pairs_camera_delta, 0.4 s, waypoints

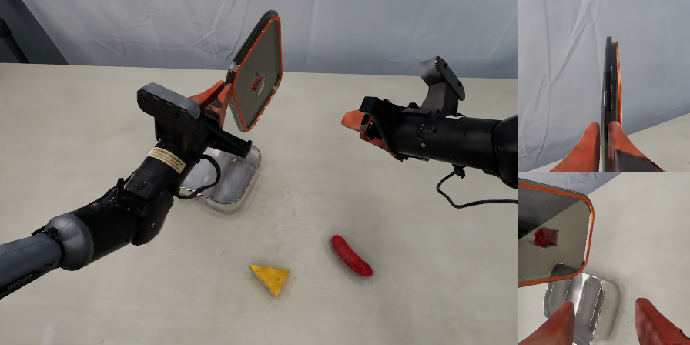R 157 -73 532, -55 -22 81, 72 36 59, 42. L -53 -121 511, 47 -78 42, 88 43 -18, 6. Camera 648, 0 -50 -86

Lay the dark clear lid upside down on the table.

R: position x=-30 y=-33 z=+52 rotation rx=-2.4 ry=-8.8 rz=-0.3 grip=-1 | L: position x=-1 y=-11 z=-7 rotation rx=-7.0 ry=+15.6 rz=-4.4 grip=-6
